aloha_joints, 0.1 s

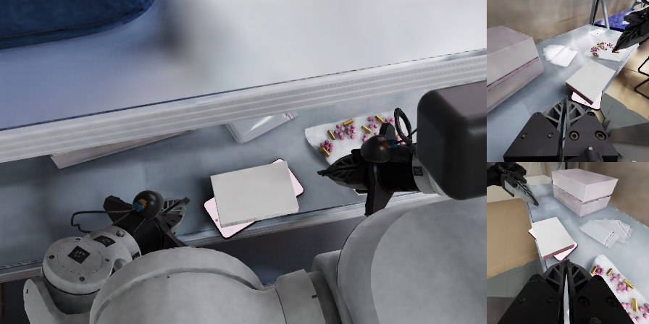R joints -107 -60 68 -104 -6 17 39, 299 -25 65, 34 70 -64, 90 -43 0, 0. L joints 120 -85 -112 -103 20 5 -63, 293 203 67, 55 -55 -63, -71 -71 0, 0. Camera -30 170 947, 39 -7 -92, -19 -98 0
[2.097, -1.482, -1.957, -1.806, 0.345, 0.083, -1.104, 0.00, -1.873, -1.052, 1.194, -1.810, -0.108, 0.290, 0.685, 0.00]

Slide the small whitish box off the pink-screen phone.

[2.089, -1.484, -1.940, -1.800, 0.355, 0.081, -1.101, 0.00, -1.839, -1.057, 1.174, -1.786, -0.115, 0.285, 0.705, 0.00]
